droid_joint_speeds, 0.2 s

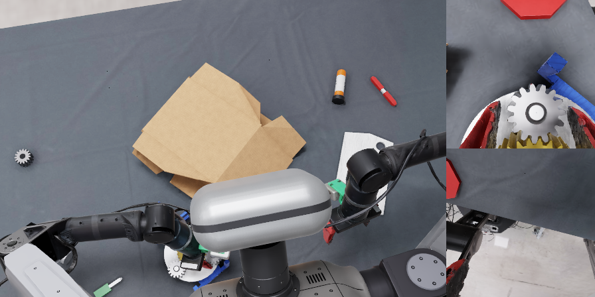R joints 25 119 -24 -2 -88 83, 154 -245 155, -29 5 -96, 21 -97 -11, 98. L joints -4 144 -43 29 70 17, 191 62 49, -21 -43 -88, -91 42 1, 51. Camera -26 80 1287, 36 -8 -93, -22 -98 0

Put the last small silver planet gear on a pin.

[0.00, 0.00, 0.00, 0.00, 0.00, 0.00, 0.00, -0.15, -0.02, 0.13, -0.10, 0.04, -0.12, 0.42]
